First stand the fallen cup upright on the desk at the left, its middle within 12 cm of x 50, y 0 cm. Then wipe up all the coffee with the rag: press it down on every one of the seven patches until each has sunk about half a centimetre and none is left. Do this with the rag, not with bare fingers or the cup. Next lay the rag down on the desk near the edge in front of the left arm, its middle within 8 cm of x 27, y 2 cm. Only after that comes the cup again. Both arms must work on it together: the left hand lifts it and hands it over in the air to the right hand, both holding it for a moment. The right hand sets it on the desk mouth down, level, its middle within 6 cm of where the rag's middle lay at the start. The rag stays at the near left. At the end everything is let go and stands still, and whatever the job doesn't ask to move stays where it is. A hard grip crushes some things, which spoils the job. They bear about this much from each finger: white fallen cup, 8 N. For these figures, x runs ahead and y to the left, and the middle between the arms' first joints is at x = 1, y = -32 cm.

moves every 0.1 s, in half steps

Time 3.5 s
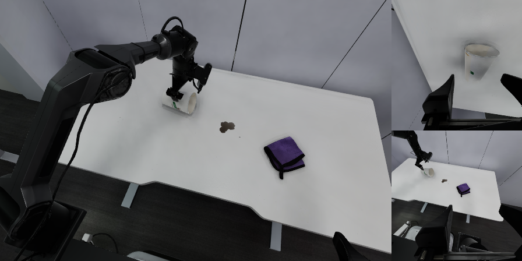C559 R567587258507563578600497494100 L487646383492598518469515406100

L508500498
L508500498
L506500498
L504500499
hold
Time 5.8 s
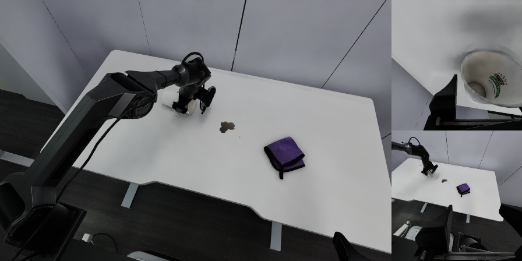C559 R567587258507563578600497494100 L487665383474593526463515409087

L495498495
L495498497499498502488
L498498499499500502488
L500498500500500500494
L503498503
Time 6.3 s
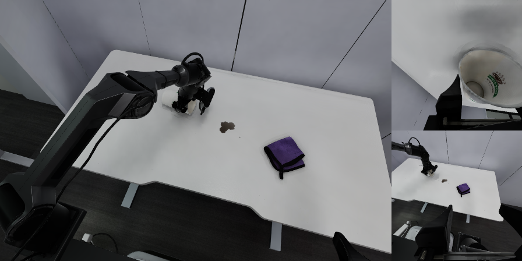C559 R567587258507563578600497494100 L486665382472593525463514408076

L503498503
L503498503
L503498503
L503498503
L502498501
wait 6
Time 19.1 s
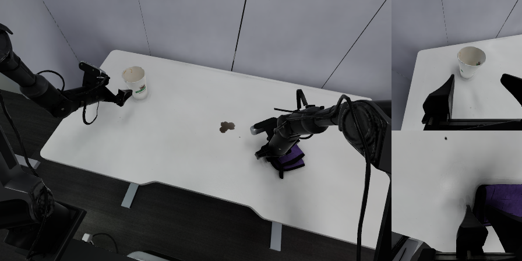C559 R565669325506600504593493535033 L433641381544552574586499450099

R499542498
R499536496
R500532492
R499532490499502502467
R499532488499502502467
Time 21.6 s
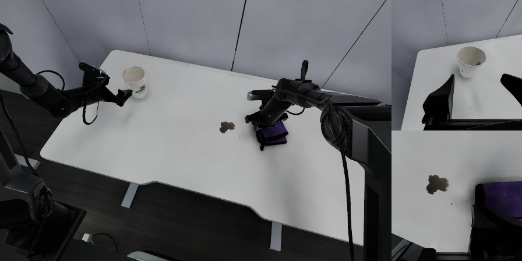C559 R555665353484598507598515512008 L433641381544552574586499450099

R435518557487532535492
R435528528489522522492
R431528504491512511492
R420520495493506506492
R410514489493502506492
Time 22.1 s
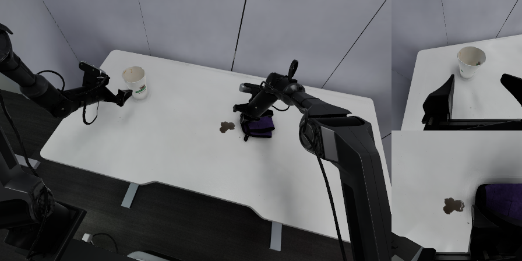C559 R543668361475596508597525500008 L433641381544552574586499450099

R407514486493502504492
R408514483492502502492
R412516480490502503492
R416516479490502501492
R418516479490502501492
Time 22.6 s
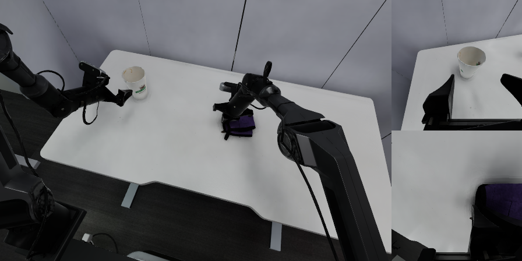C559 R526668362473596509596527500008 L433641381544552574586499450099

R413508463498492492492
R407500449504484484492
R399490434512474476492
R394480429517468472492
R404472435521470471492
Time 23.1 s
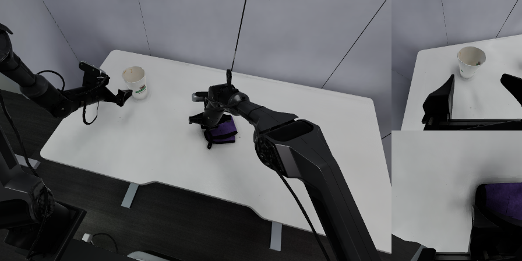C559 R507668351485598511598513517008 L433641381544552574586499450099

R414464449522472475492
R440464471518482483492
R460466484513488488492
R484474496509496495492
R499480502
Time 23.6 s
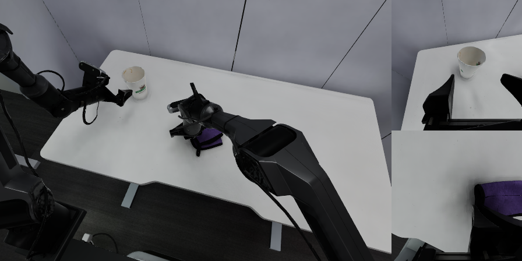C559 R496665344495598519595499532008 L433641381544552574586499450099

R501484504
R501484504
R501484504
R501484504
R501486504
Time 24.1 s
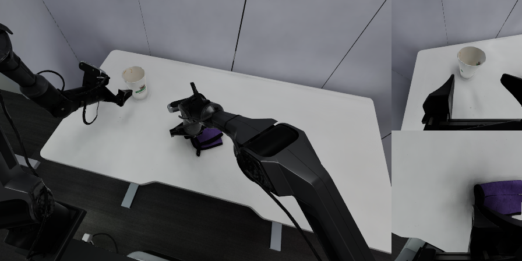C559 R496663344494598520595499531008 L433641381544552574586499450099

R499490504
R501496502
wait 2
R487500497502496501492
R473500493505492503492
R437498480513478509492
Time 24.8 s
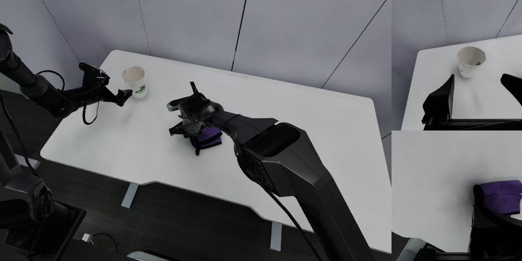C559 R495663345493597522595500532008 L433641381544552574586499450099

R402496467521464515492
R377494459526456518492
R368494457526452520492
R368494457526454520492
R373494458526454520492
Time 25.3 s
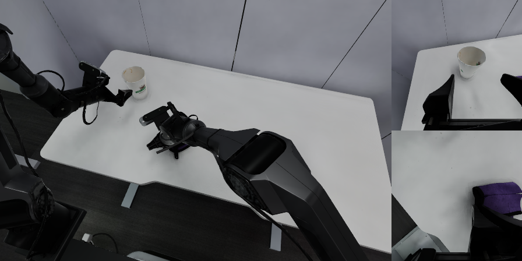C559 R471661337473590533581503559008 L433641381544552574586499450099

R374498457524454520492
R375504453524454520492
R379514450521458517492
R379514450521462517492
R391516451516470512492
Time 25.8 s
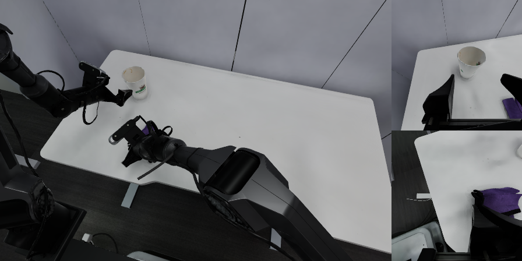C559 R449661330452581535562502579008 L433641381544552574586499450099

R404518452513478509492
R417526452505490505492
R422530451
R443530458
R463528464
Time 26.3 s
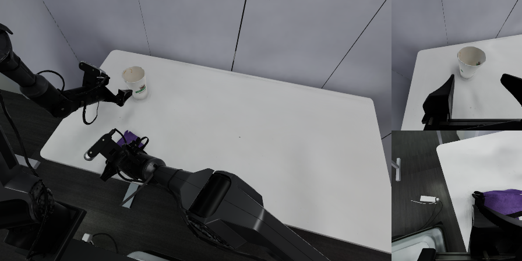C559 R430663321445576535555501584009 L433641381544552574586499450099

R484524479499498496537
R497520488499500496537
R502516493499500496527
R502516493497500497508
R502516491
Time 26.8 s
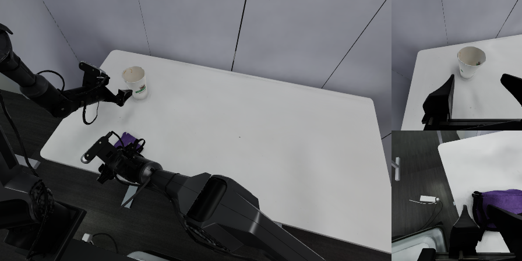C559 R429664320446576536555500584045 L433641381544552574586499450099

R500516492
R500514492
R500494492499498498522
R498472494500498500522
R510440491499500498540
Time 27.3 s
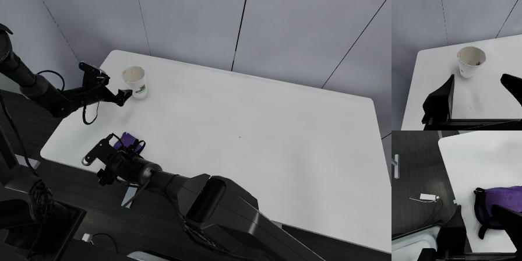C559 R430665318447578534554500584072 L433641381544552574586499450099

R517408487498500499534
R539390475496500495520
R557386464494500493500
R553414465494500493500
R540440472496500493500
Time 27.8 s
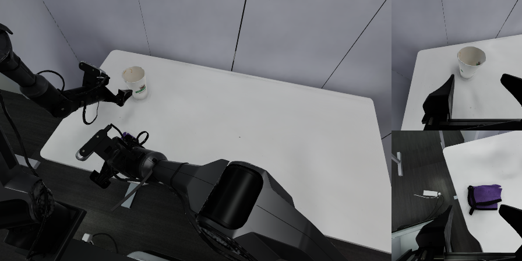C559 R438646313451581532554500584099 L433641381544552574586499450099

R523468485
R512484492
R505490496
R504492499
R502490499
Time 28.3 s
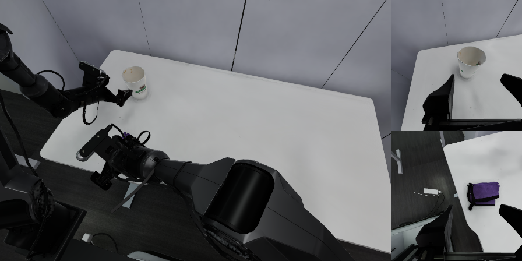C559 R440645311453583531554500584099 L433641381544552574586499450099

R502488499
R500490500
R500494500
hold
hold
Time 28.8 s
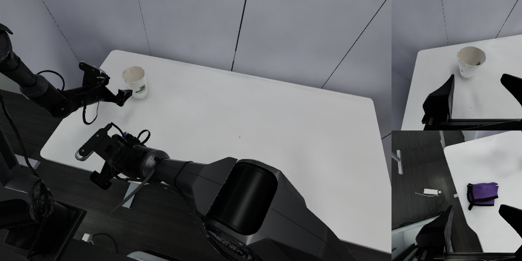C559 R440644311452582531554500584099 L433641381544552574586499450099

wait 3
R513496503500502500500 L508510514
R528496505502504499500 L516522527
R565484511505508503500 L528536550
R595472522508512506500 L535546567
R614464529509514512500 L536548571
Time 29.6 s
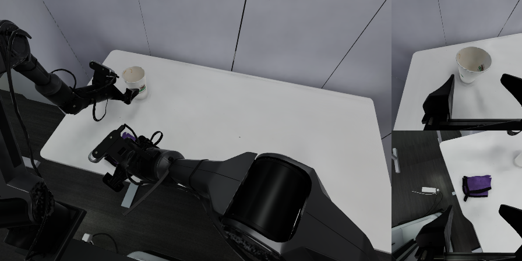C559 R452641310454582534557498582099 L438646388544552573585500448099

R619460534508516514500 L533546570
R618460530505516519500 L529540561
R617460526504516522500 L525534553
R617460526502516524500 L517526539
R615462525501516527500 L512518528
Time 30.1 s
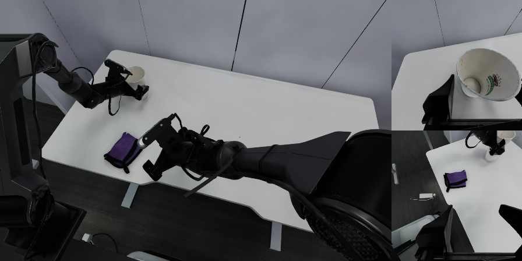C559 R478633315450576542566503575099 L443654398544552573585500448099

R614462523498518530500 L505510517499496498487
R615462520496520530500 L501506512499496498487
R615462520494522533500 L500504508499496498493
R615462520495522535500 L500502508
R617462520493524537500 L502502508499498498488
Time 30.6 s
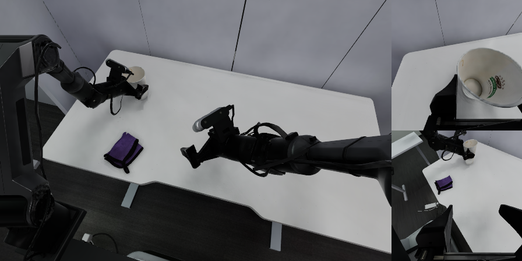C559 R504626320443566548576520562099 L444654399544553573586500449083

R617462518492526538500 L502502508499498498489
R616462516492526539500 L502502506499498498495
R616462516492526539500
R616462516493526541500
R618462516493526541500
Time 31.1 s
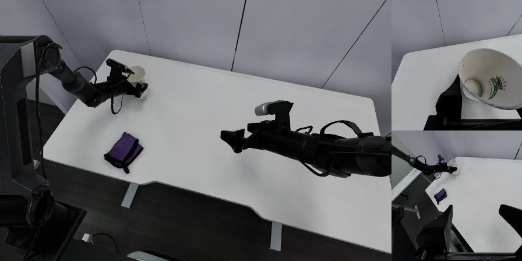C559 R529618324438554557578544544099 L444654400543552573586499449076

R601466512493522537500
R583470508494518533500
R555478506496510524500
R536486505498506517500
R520492505501502510500
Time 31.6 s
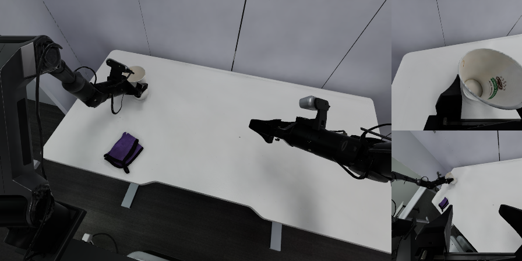C559 R543614325436545562574559533099 L444654400543552573586499449076

R510496506502500506500
R504498505
R504500505
R504500505
R504500507
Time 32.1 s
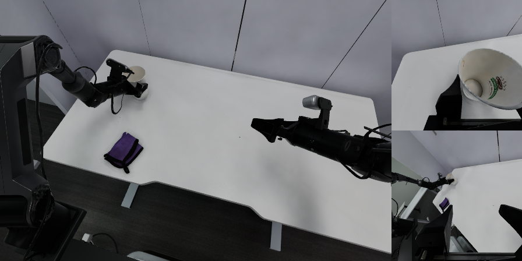C559 R544613325435544562573560534099 L444654400543552573586499449076

R502502506
R501504504
hold
hold
hold
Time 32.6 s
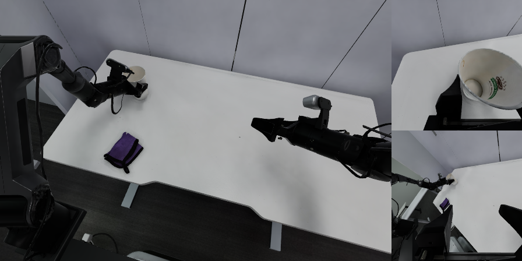C559 R544613326435543562572561534099 L444654400543552573586499449076

L499500498500500500506
L499500498500500500506
L498498501500500500496
L499496502502500499493
L501494502
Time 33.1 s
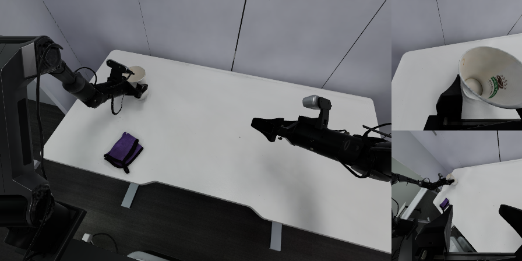C559 R544613326435543562572560534099 L444655400543553573586499450075

L501494502
L501496502
L501496502
L501496502
L501496502
L501496502
hold
L500496500502500499506
L498498501500500500506
L500498500500500500496
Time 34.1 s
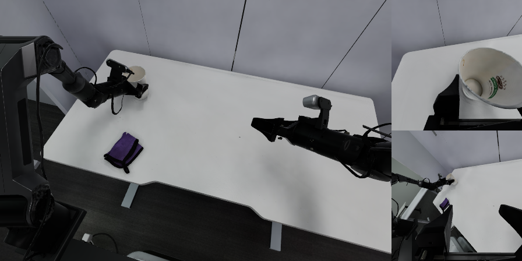C559 R544613326435543562572560534099 L444655400543552573586499450079

L500500500500500500493
hold
hold
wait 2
L501486498
L505472495
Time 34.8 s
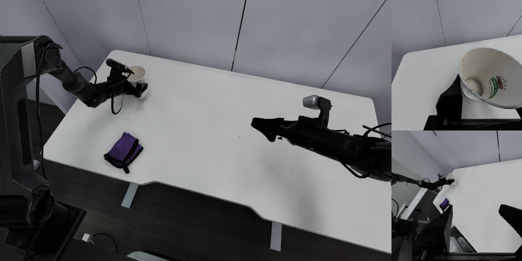C559 R544613326435543562572560534099 L444653400543552574586499450075

L510450491
L515434488
L517442485
L515454486
L509480487
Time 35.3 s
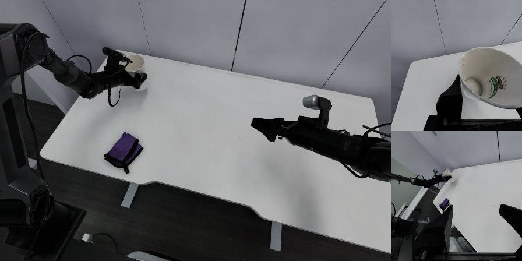C559 R544613326435543562572560534099 L446641400543550575587500450075

L505498488494500502500
L504506491
L504508491
L502506493
L502506493
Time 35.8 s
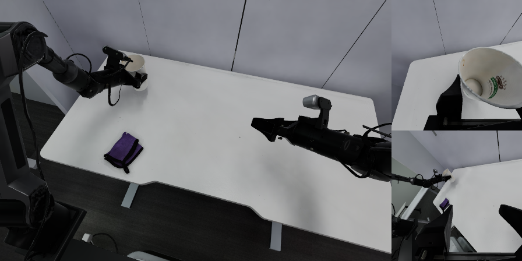C559 R544613326435543562572560534099 L446641399543551574587500450075

L503504495
L501502496
hold
hold
hold
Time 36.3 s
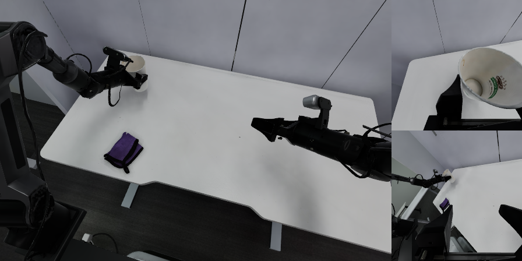C559 R544613326435543562572560534099 L447641398543552574587499450075

L510498491496496499500
L522496484492492500500
L556492462479482499500
L580486445468472496500
L598484434462468492500
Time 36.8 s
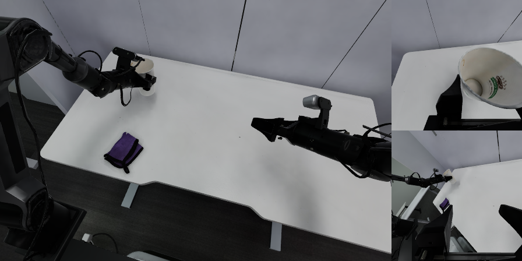C559 R544613326435543562572560534099 L457639391536561570591494458075

L601484429459466488500
L597486428455466481500
L594486427452466478500
L592486434451468472500
L594480441452468468500
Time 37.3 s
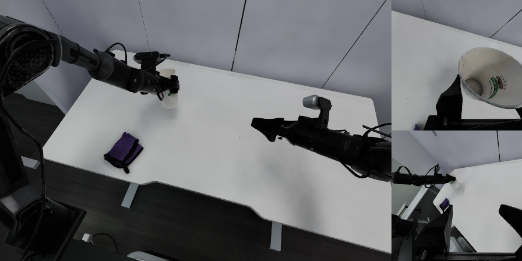C559 R544613326435543562572560534099 L476636377531577557595475482075

L591478446451472466500
L588478449451474466500
L586478450451480464500
L584478450453482463500
L582480453453486463500
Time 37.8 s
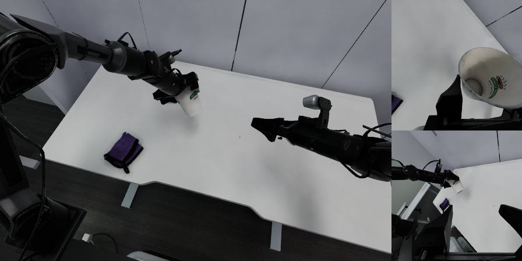C559 R544613326435543562572560534099 L495632364542584533586451516075

L582480453453486463500
L581484453451488464500
L580488451449490464500
L578488452448490462500
L578486452448490460500
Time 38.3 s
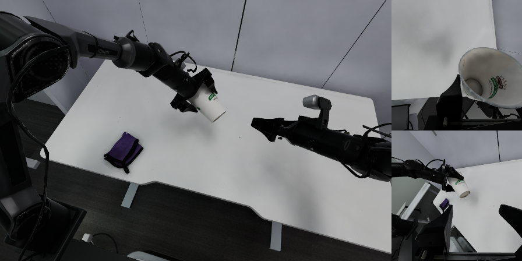C559 R544613326435543562572560534099 L510629354561579510569441543075

L579484454448492460500
L579484454448494460500
L577482454450496460500
L577480454450498460500
L566480461457498464500
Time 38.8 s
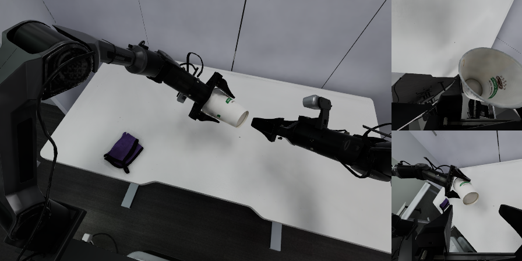C559 R544613326435543562572560534099 L524627345579561489551447568075

L558480468464500466500
L542484478475500476500
L532486487483500482500
L521490494492502488500
L514492498495502491500
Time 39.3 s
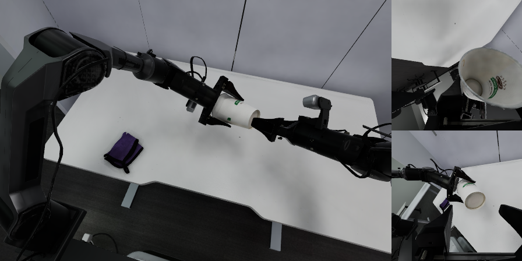C559 R544613326435543562572560534099 L530626341585549482544452576075

L510492499498502494500
L508492500500502494500
L508494500500502494500
L508494500
L506494500
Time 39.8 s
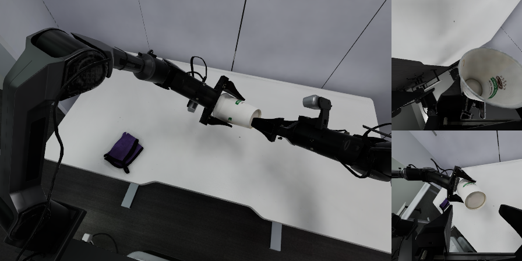C559 R544613326435543562572560534099 L531625341586548481543452576075

L504496501
hold
hold
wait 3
R492506510503502503500
R485512521506502507500
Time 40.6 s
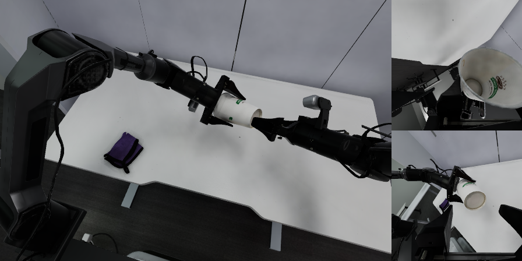C559 R544614327435542563572561533099 L531625341586547481543451576075

R472520533508500508500
R462522542510500508500
R459520540507500504500
R464514535
R473508524
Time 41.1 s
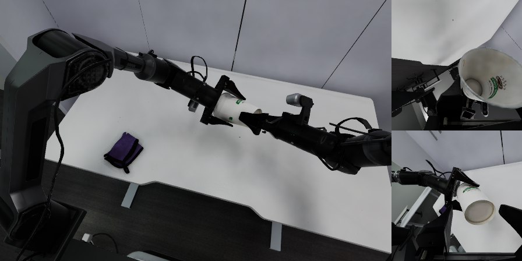C559 R538618334434537566570562535099 L531625341586547481543451576075

R481508515
R491506506499498498476
R494506502499498498476
R498504499499500498487
R497506497
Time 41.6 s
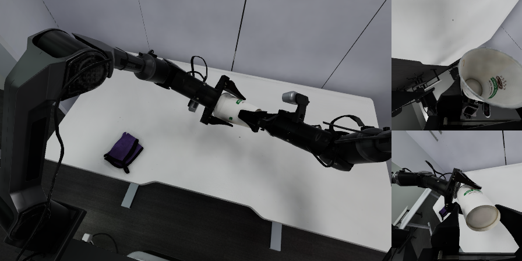C559 R537619336434536566570562536076 L531625341586547481543451576075

R497506497
R497506497
R497506497
R499504496
R499504498
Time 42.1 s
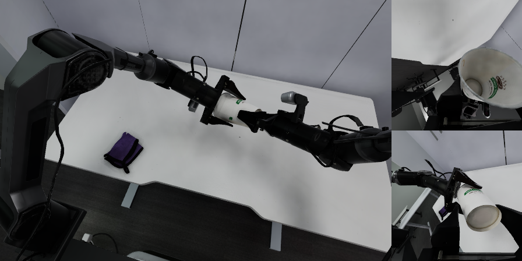C559 R536619336434537566570562536075 L531625341586547481543451576075

R499502498498500499488
R499502498498500501488
R499500498498500501494
hold
hold
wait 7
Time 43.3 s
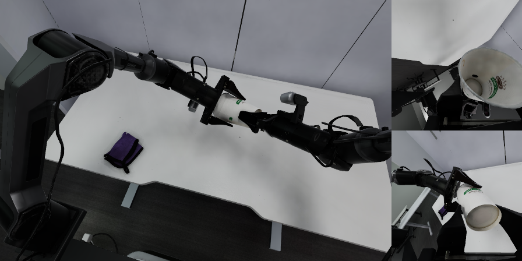C559 R536619336434537565570562535065 L531625341586547481543451576075

hold
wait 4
L500500500500500500525
L500500500500500500525
L500500500500500500512
hold
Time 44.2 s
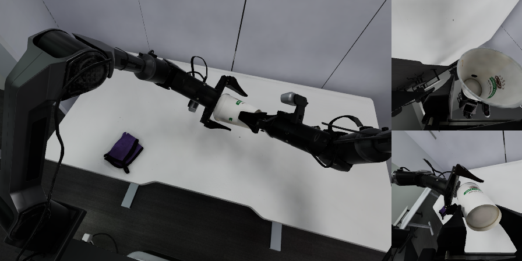C559 R536620335434538565570563534065 L531625341586547481543451576099

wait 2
L483490505
L463482508
L429464515
L401456517
R506502500500502494500 L396456516
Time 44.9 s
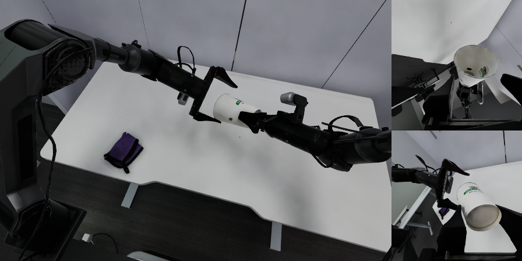C559 R536619335434538565570562535065 L521618344587546482542450575099

R511506501501506487500 L402460512
R527516499500512469500 L427474505
R541526497498516453500 L449486497
R553532496493518444500 L471496493
R559534494490518441500 L483502490
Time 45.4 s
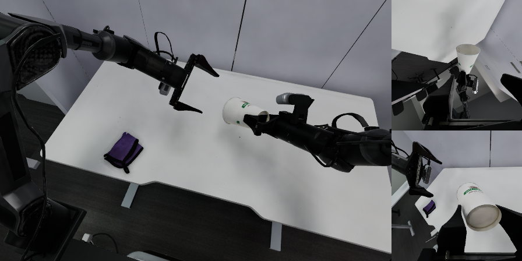C559 R543622335452554569587540530065 L510612347587545482542449575099

R562536491486518442500 L489506491
R564538491482516441500 L492506492
R566540490474514443500 L492506492
R566538490469514446500 L492508492
R569534494462514452500 L492506494
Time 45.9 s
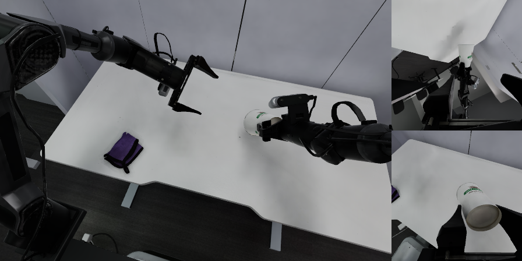C559 R556630333485577562598504519065 L509612346587546481543450575099

R570534491457512456500 L495504497
R572536489449514464500
R570546483443512472500
R566552478435512491500
R568554475435514503500
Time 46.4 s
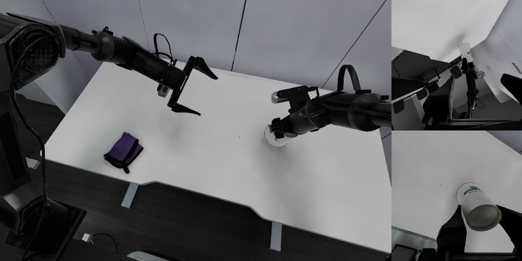C559 R570635333507594532598488514065 L509613346587546481543451575099

R562554477437512513500
R554554477440512516500
R538552479454510515500
R525550479466508511500
R510546485481506507500
